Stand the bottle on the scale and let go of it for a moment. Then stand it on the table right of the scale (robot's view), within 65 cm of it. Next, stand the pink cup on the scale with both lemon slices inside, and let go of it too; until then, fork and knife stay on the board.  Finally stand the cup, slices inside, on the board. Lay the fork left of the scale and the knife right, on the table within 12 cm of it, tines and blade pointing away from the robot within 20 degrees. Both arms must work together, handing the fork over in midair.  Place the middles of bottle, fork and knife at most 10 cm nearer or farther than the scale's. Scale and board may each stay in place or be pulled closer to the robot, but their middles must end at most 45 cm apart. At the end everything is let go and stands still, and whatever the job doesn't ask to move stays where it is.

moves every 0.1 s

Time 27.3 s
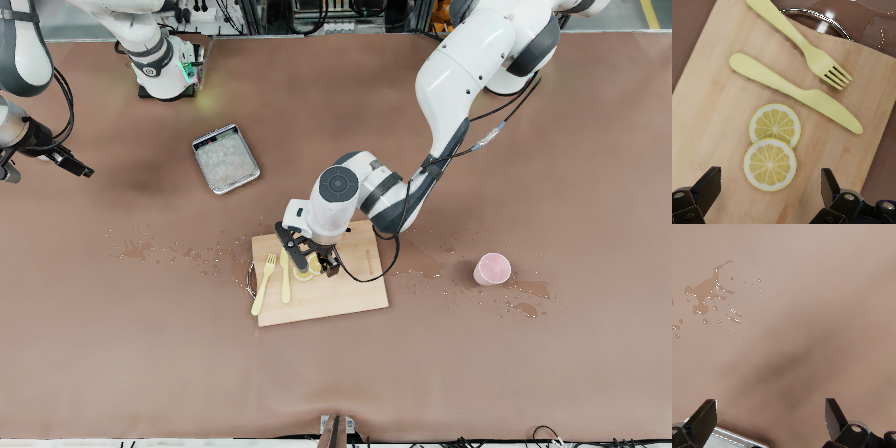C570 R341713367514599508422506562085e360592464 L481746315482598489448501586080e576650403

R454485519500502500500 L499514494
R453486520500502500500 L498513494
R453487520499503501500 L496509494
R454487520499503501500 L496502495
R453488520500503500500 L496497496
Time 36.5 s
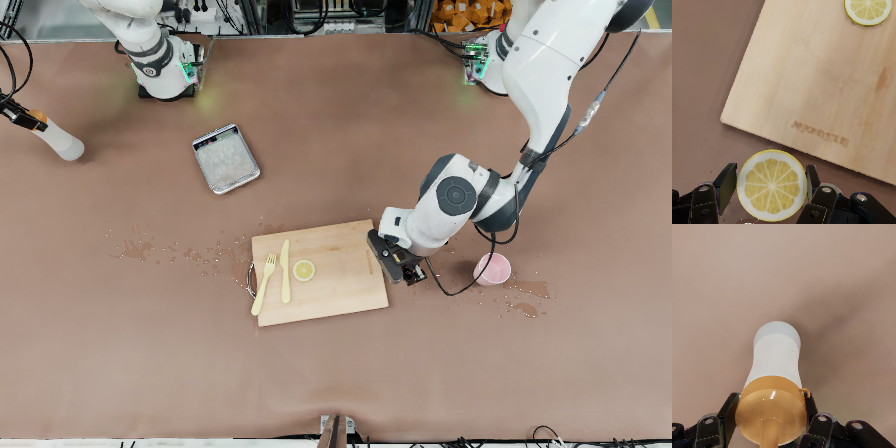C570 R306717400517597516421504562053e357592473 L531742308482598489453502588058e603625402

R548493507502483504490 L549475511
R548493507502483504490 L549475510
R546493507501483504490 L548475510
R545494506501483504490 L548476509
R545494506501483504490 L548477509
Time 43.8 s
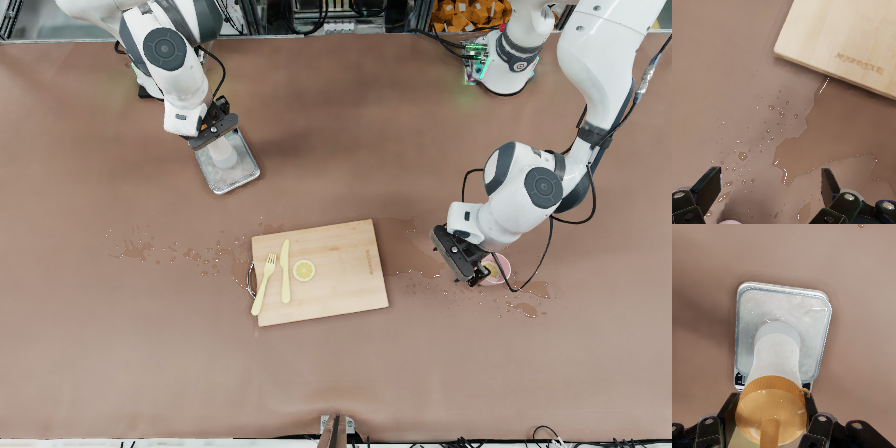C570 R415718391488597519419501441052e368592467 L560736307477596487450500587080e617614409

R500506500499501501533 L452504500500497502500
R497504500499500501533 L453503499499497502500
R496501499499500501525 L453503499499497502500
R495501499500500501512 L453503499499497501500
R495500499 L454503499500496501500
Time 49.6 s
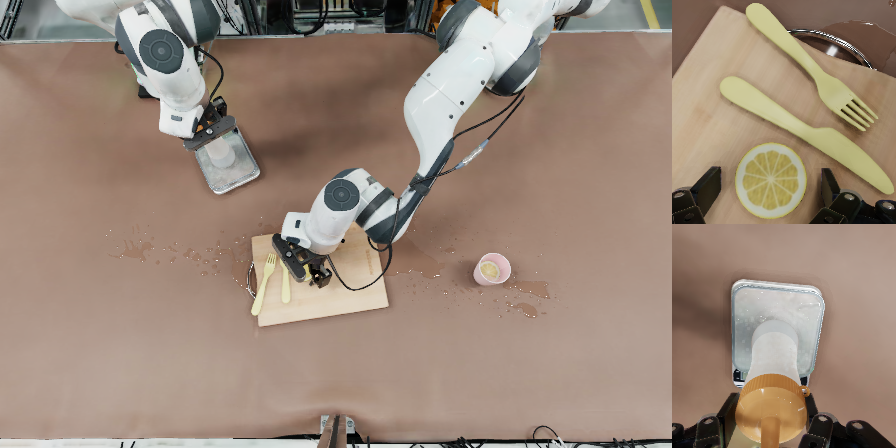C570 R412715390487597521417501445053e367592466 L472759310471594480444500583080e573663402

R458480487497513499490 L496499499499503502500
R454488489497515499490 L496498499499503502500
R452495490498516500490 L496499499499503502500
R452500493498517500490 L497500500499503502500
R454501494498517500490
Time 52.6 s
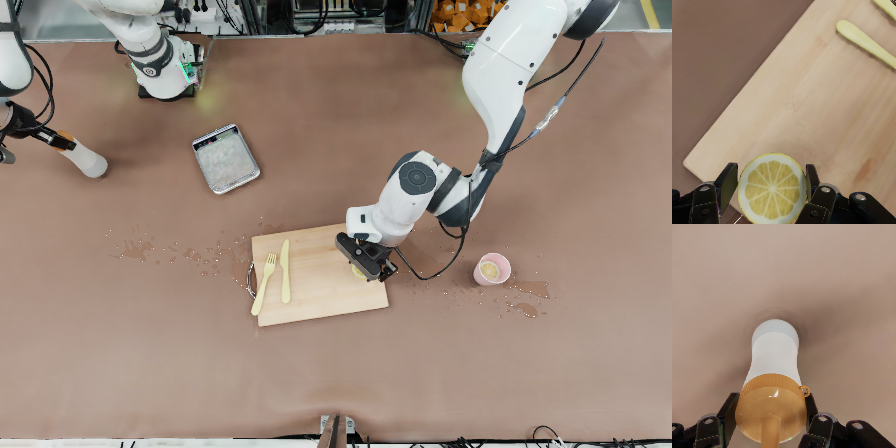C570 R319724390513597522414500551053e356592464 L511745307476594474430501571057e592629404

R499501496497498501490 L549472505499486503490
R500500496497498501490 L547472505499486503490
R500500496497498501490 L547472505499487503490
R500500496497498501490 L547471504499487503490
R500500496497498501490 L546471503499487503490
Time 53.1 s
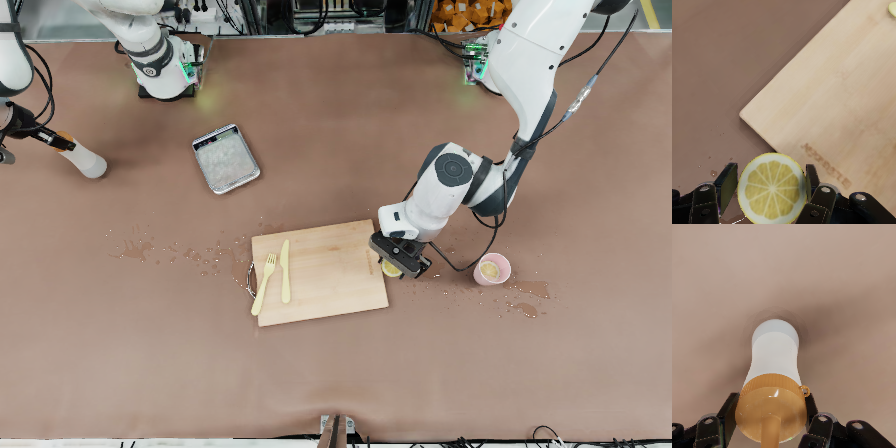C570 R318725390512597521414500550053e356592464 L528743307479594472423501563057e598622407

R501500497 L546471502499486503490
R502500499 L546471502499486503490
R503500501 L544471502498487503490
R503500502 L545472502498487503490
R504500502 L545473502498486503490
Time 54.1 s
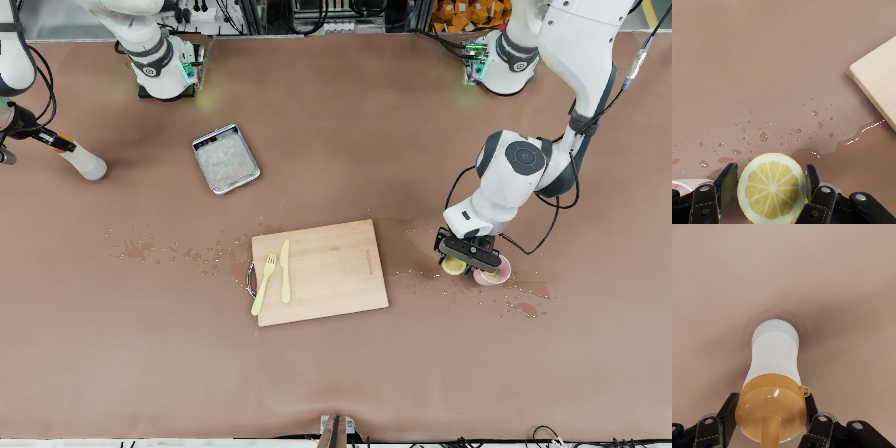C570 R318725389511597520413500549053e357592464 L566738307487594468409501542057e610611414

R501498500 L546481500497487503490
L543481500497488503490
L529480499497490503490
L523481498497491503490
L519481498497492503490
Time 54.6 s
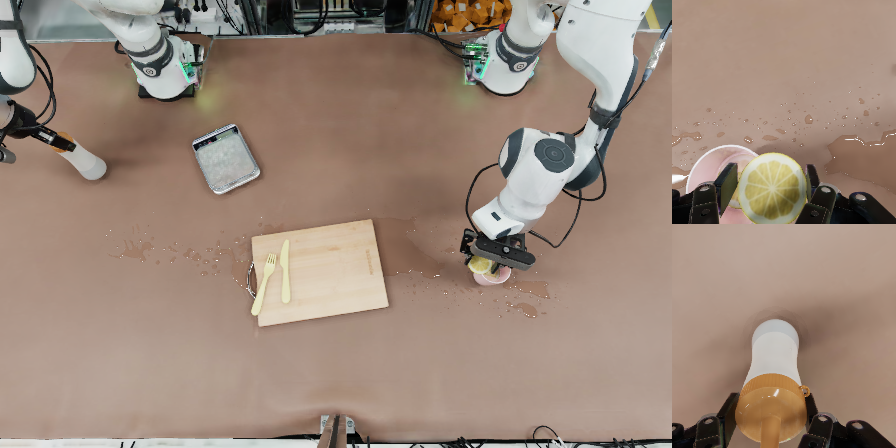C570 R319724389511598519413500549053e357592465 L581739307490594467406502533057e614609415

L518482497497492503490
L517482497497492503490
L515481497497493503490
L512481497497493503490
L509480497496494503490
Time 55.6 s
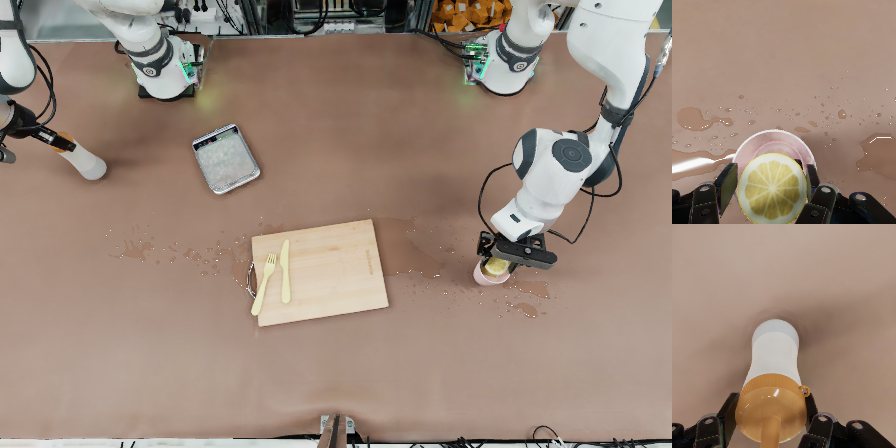C570 R319724389511598519413500549053e357592465 L591740307493594466403502526057e616608416

L499480497497495503490
L497480497497495503490
L497479497497496503490
L497479497497496503490
L497481498497496502490
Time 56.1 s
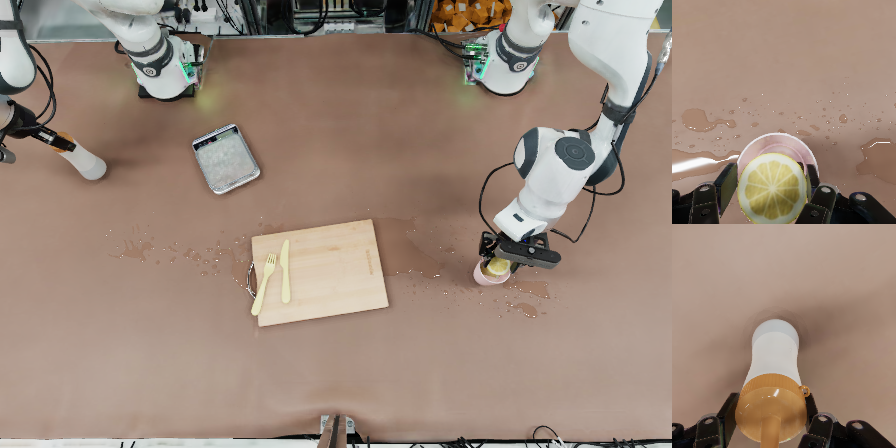C570 R319724389511598519413500549053e357592465 L591738306492593465403501523057e616607417

L497486500498497501490
L498493501
hold
L501503500
L502505498
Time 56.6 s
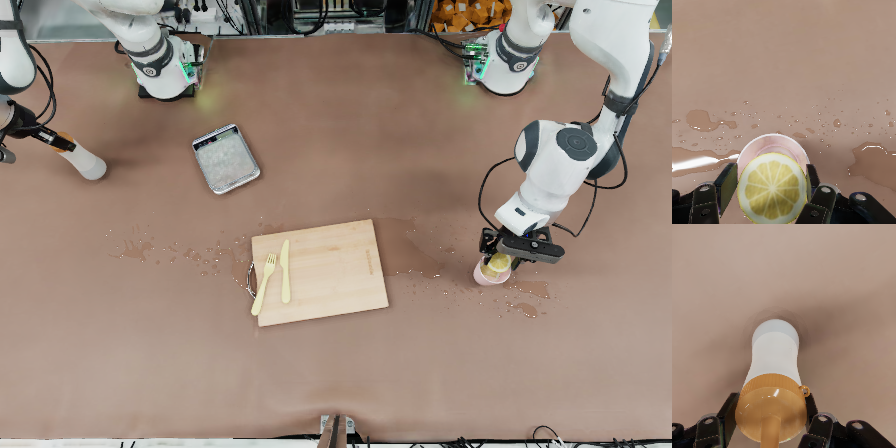C570 R319724389511598519413500549053e357592465 L591734307492593463402500521057e616606419

L501504497
L500503497
L499503497
L499503497
L499503497
L499503497
L500503497
L500502497
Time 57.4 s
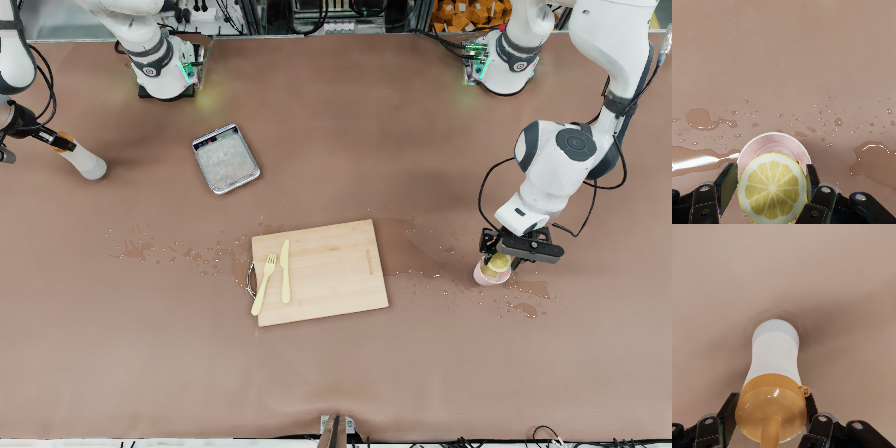C570 R319724389511598519413500549053e357592465 L591735307492593464402500521057e616606419

L500501497
L500500497
L500499497
L500499497
L500499498
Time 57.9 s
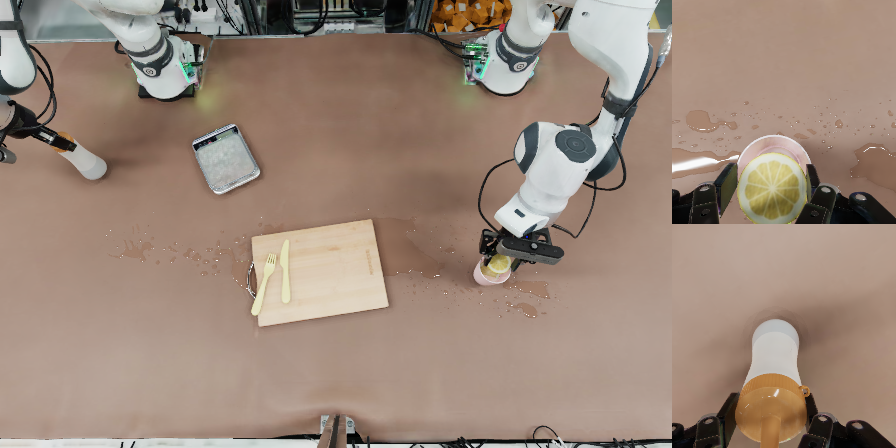C570 R319725389511597519413500549053e357592465 L591735306492593463402500521057e616606418

hold
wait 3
R499502500 L500504499
R499505500 L500507498
R500507500 L499511496
R500509500 L499513494
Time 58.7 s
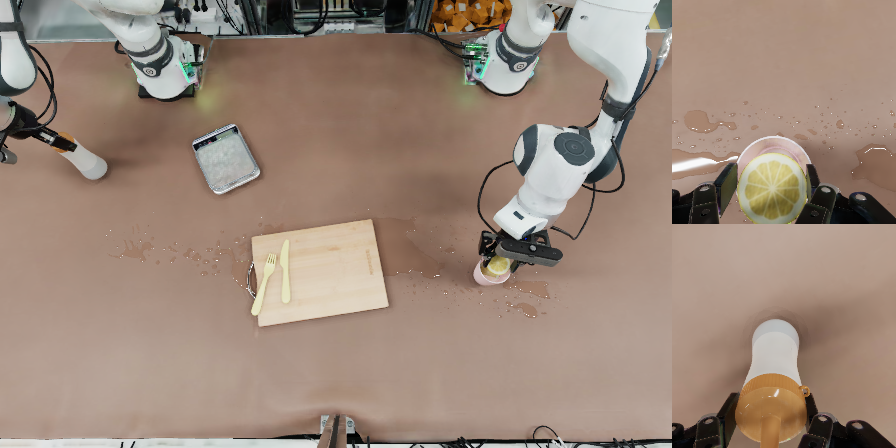C570 R319725389511597520413500549053e357592464 L591737306492593464402500521057e615607417

R499510499 L499511494
R499511498 L499508494
R499510497 L499504495
R500509497 L500501496
R500506498 L500499497
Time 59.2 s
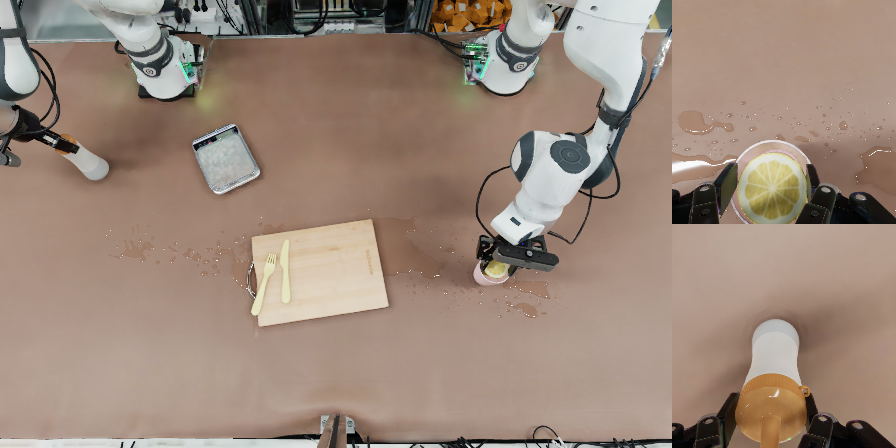C570 R319728390511597521413499549053e356592462 L590740304493593464402500521057e615609415

R500504498 L500499498
R500503498 L500499499499501501528
R500503498 L500499499499501501528
R500503498 L500499499499501500528
R500503498 L500500500499501500522
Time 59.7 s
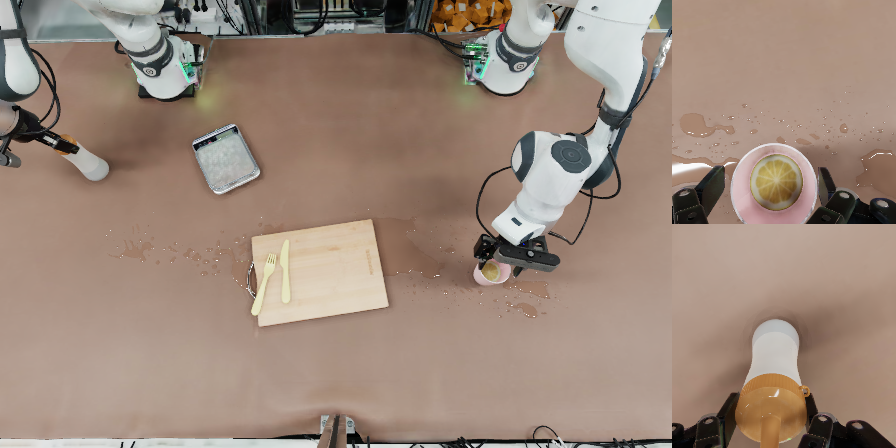C570 R318728389511597521413499549053e356592461 L591739304492593464402500521080e615609415

R501503499 L500500501500501500509
R501503500
R502503501
R502503501
R502502501
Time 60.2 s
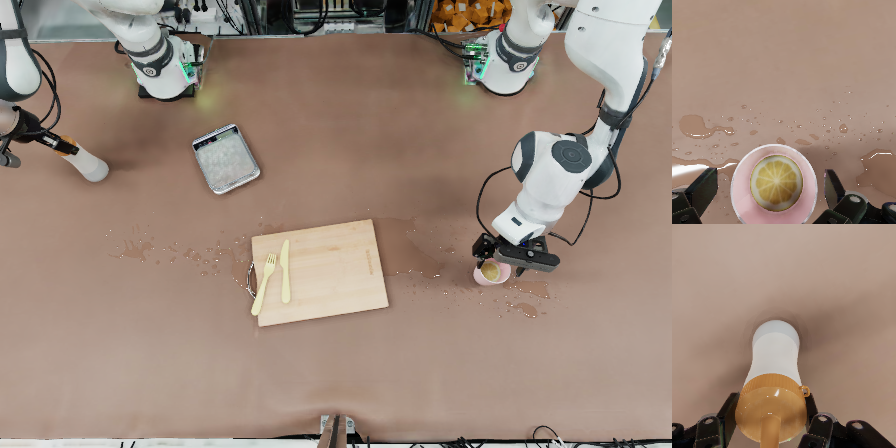C570 R318728389510597520413499549053e356592461 L591739304492593463402500522085e615609415

R502502501
R502502501
R502501501
R502501501 L499504500495500501500
R502501501 L498507499490500502500
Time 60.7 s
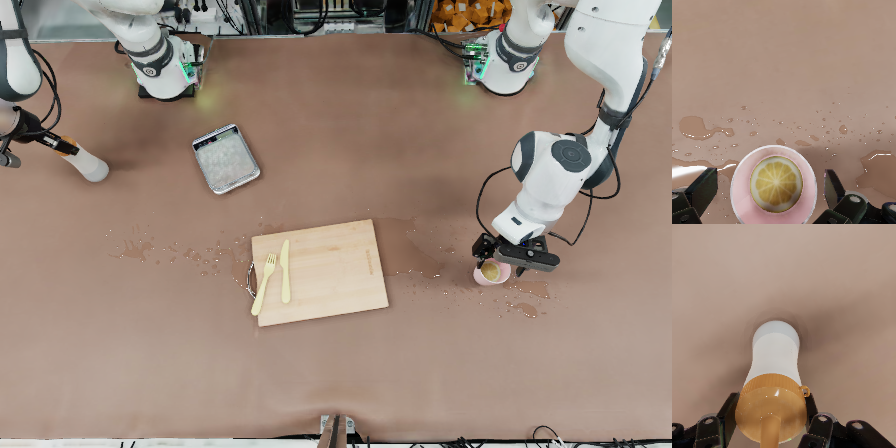C570 R318729389510598520413499549053e356592461 L590739303492592461402500522085e615609414

R502501501500500499533 L498507499491500502500
R502501501500500499533 L499508502495500501500
R502501501500500499533 L500504501
R502500502500500499524
R501498501501500499512 L500497499
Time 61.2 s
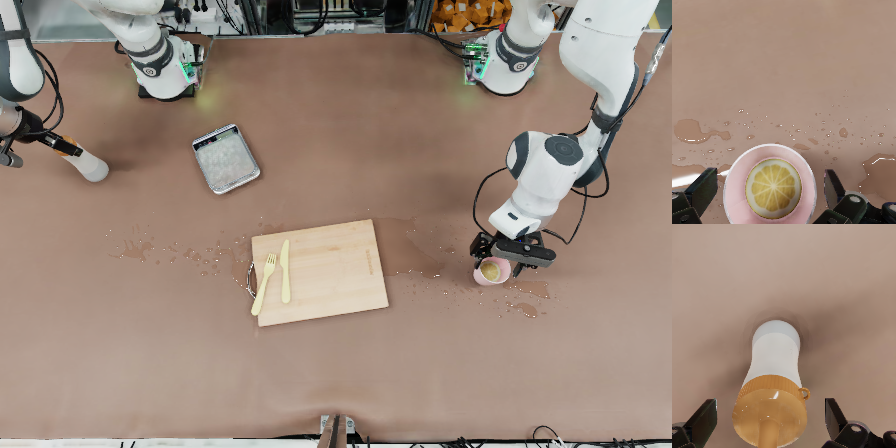C570 R319730389510598519413499549085e356592461 L590742303491590457402500522085e615610413

R500497500 L500497499
R500497499 L501497500
R500497499 L501498500
R500497499 L501498501
R500497500
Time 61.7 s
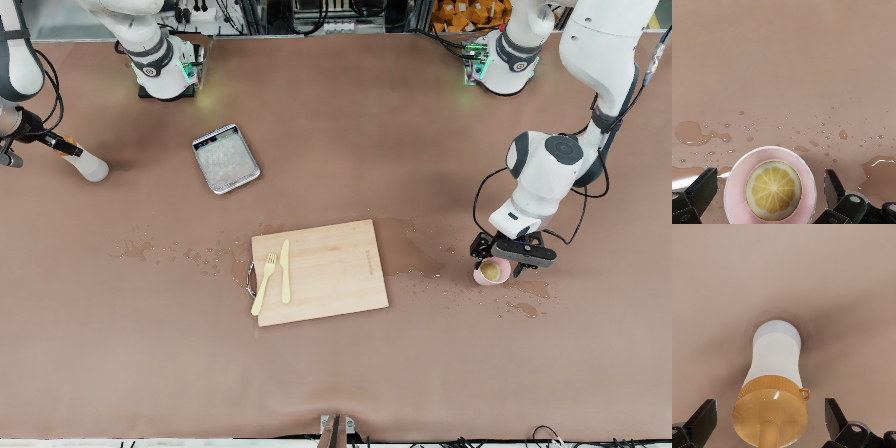C570 R319730389511598519413500549085e356592461 L590742303490589456402500522085e615610413

R500497500
R500497499
R500489499
R500480499
R500467500
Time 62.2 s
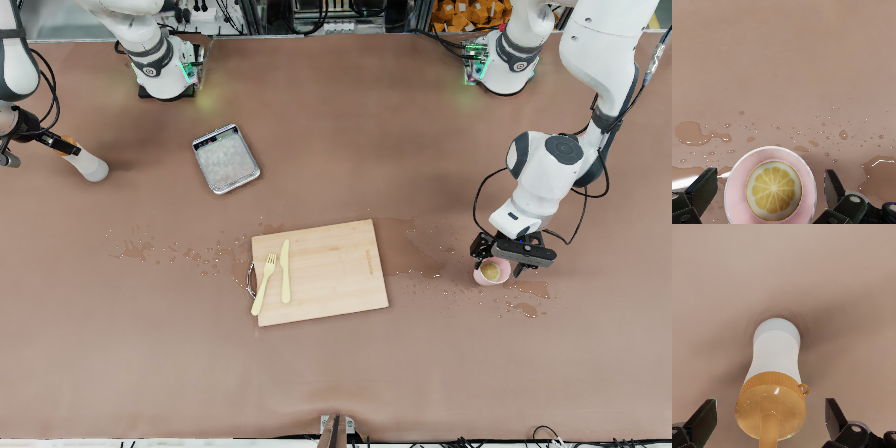C570 R318727389511597521413500549085e356592462 L590742303491589456402500522085e615610413

R500459500
R501459501
R501462502
R501468503
R501475504
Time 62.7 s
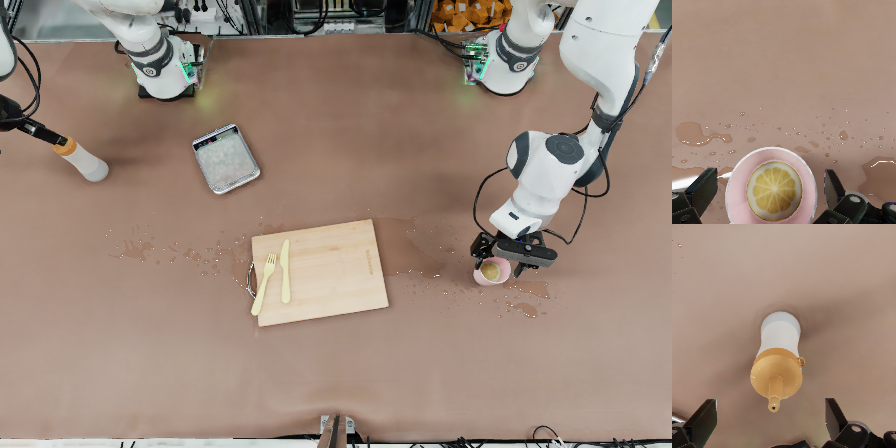C570 R319714388513597520413502549085e358592469 L590741303490589456402500522085e615610413

R500480504
R500484503
R499486503
R499489503
R499489503
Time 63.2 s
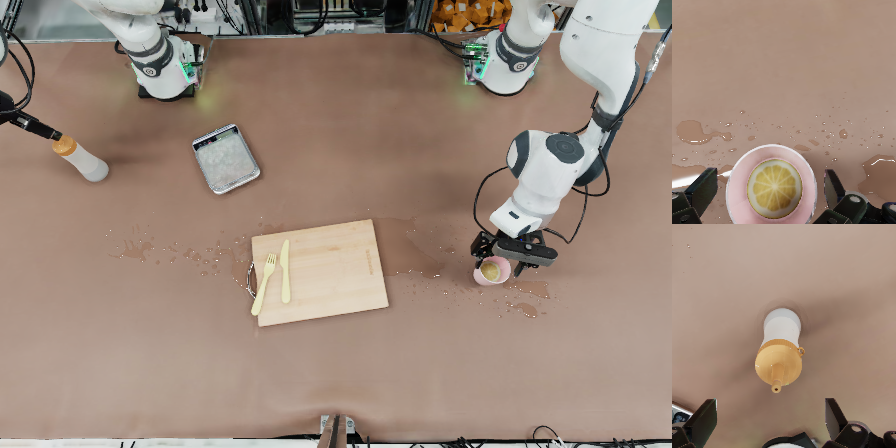C570 R319709388514597520413502549085e359592472 L590741303491589456402500522085e615610413

R499489503
R499488503500501503500
R499490503500501503500
R499492503500501503500
R499495503500501503500
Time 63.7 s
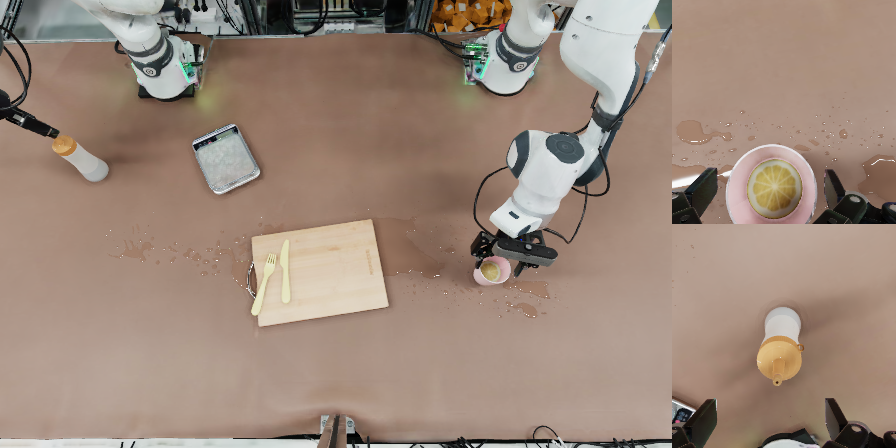C570 R319707388514597520413503549085e359592473 L590741303491589456402500522085e615610413

R499496503500501503500
R499497503500501503500
R499497503500501503500
R498497503500501503500
R498498503500501503500
R497499504
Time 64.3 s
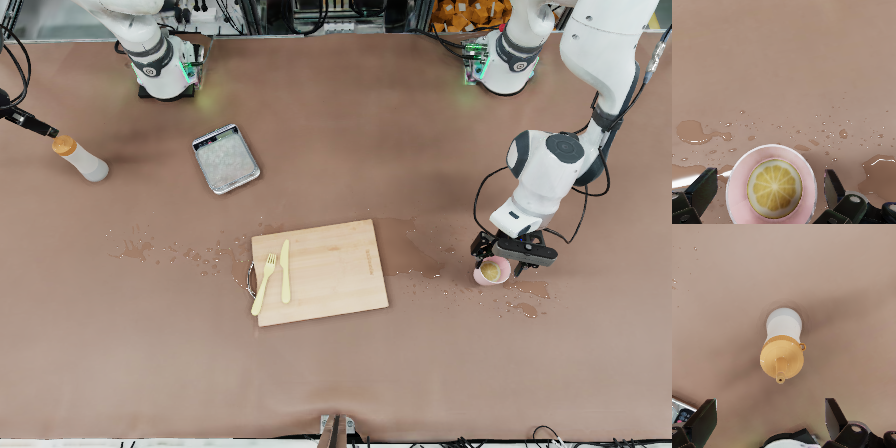C570 R320706388513597519413502549085e359592474 L590741303491589456402500522085e615610413

R496501505
R497502505
R498503504
R499503502
hold
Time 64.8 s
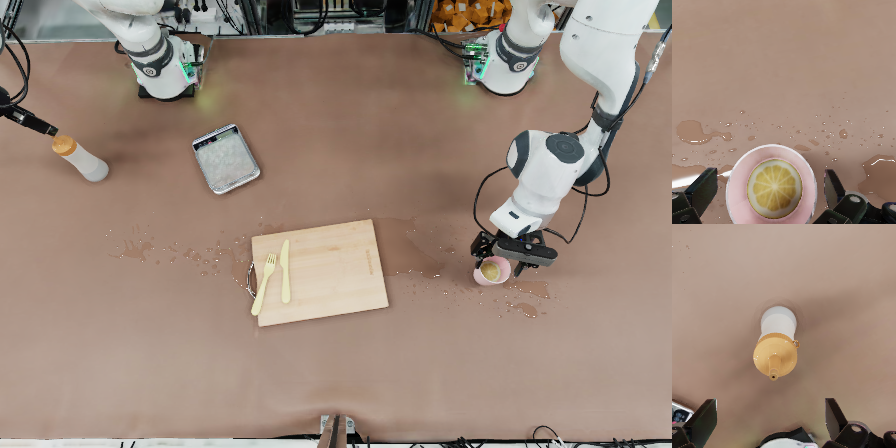C570 R319706389511597520413500549085e360592475 L590741303491589456402500522085e615610413

hold
R500500498
R500500498
R500500498
R500501498
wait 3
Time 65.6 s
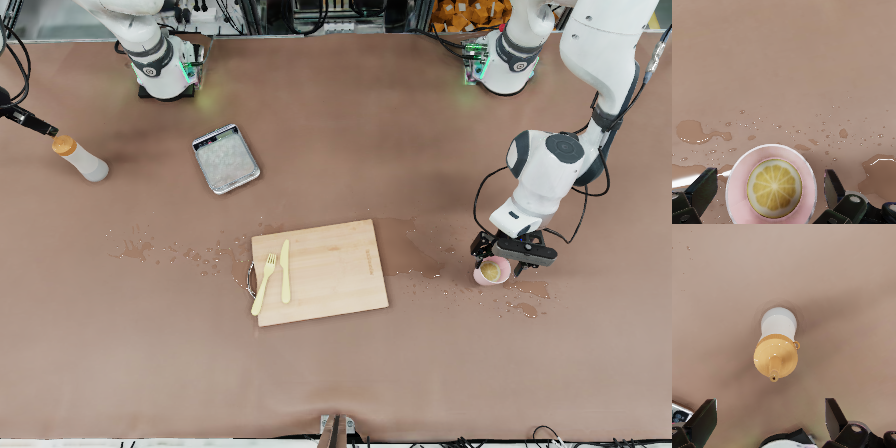C570 R319706389511597519413500549085e360592475 L590741304491589456402500522085e615610413

hold
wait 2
R499500485499496501500 L500507499
R498500470497493501500 L500514499
R498500469498492501500 L500515499
R498501460498491501500 L500520499
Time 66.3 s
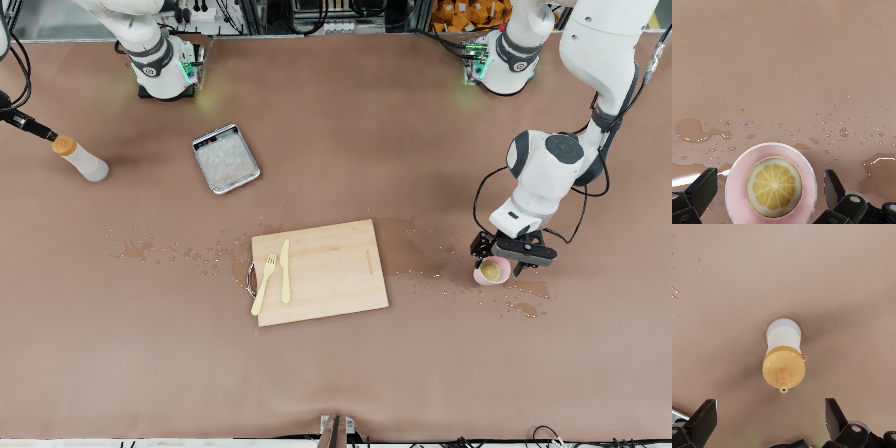C570 R319705385509598516412500547085e360592475 L590742304491589456402500522085e615610413

R498502453499490500500 L499523498
R497503446499489500500 L499525496
R502505443500488499500 L499521495
R508507441500488499500 L499516493
R513508441499488498500 L498511493
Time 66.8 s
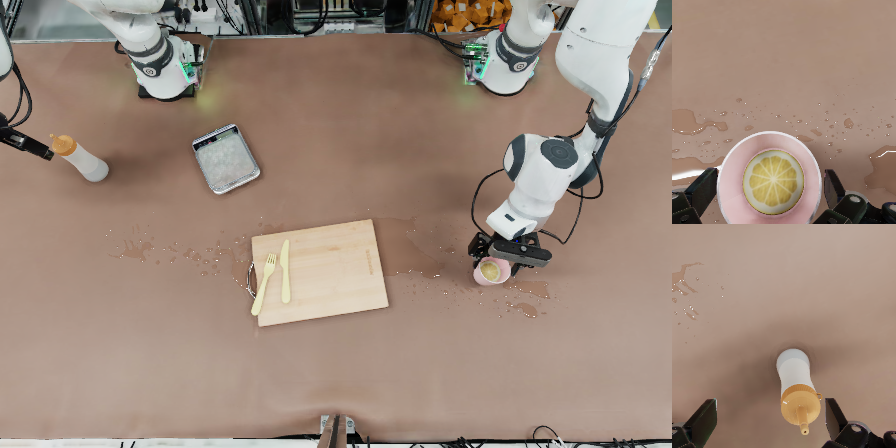C570 R320705369502599513407497536085e358592465 L590747305491590458402501522085e614612411

R521509443499489497500 L498508492
R526509446498489497500 L498506492
R529508449498489496500 L498506492
R535509454498489496500 L498507492498500501460
R538509457498489496500 L498507494499500501460
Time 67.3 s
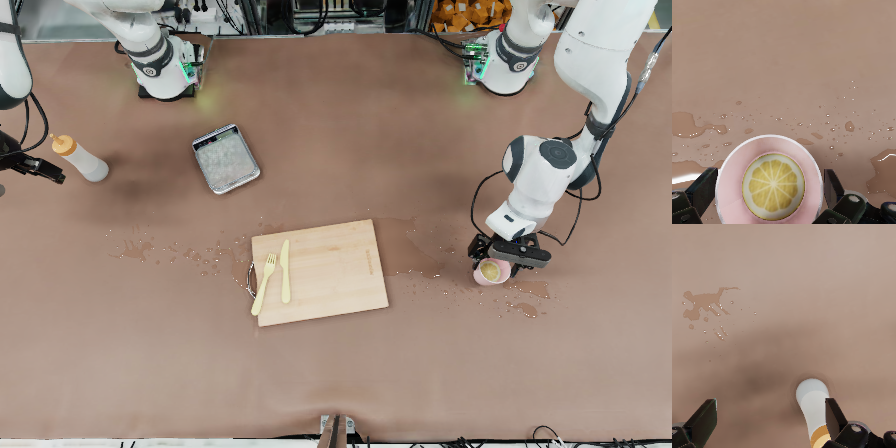C570 R330706354499600509403497524085e358592455 L590748304491589456402501522079e614613410

R541509460498489496500 L499505495499500501460
R544510463498489496500 L499504498500500501460
R546510466498489496500 L499504499500500501460
R546511469498490496500 L500504500501500500460
R548511472498490496500 L497493501
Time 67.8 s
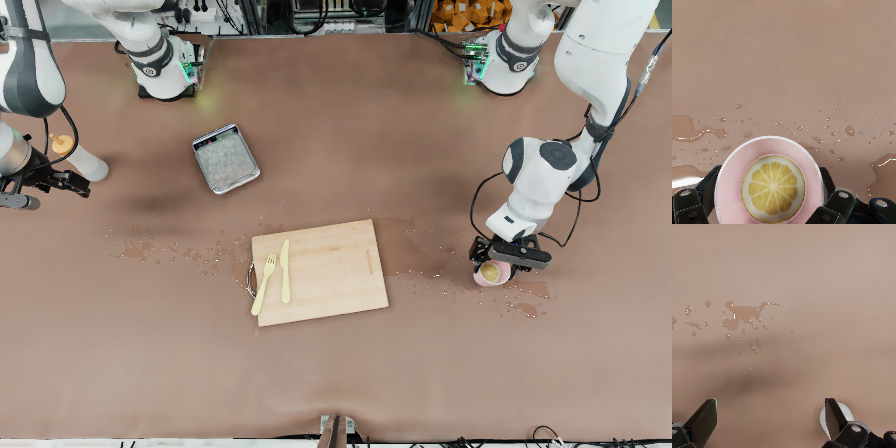C570 R343707345497600504401497513085e360593452 L590748303490589455402500522075e615614409

R549511474498490496500 L495483502
R550511475498491496500 L492473504
R551512476499491496500 L481470510500502500490
R551512477499491496500 L471468518500504500490
R551513478499492496500 L465467526501505500490
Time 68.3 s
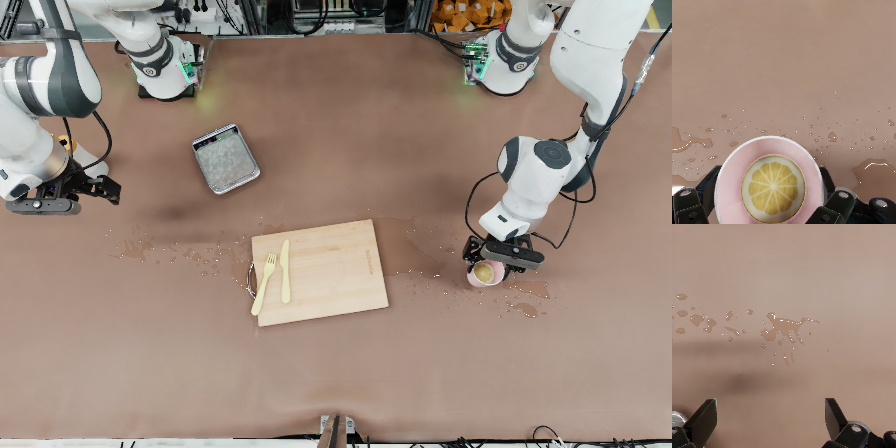C570 R360709339497600499400497499085e362593450 L585745302489589455403500524075e613613410

R552513477499492496500 L461471532501506500490
R552513477499492496500 L462475536502506500490
R552512477499493496500 L464478538502505499490
R552512477499493496500 L465480539502505499490
R551513477499493496500 L465481538501505500490
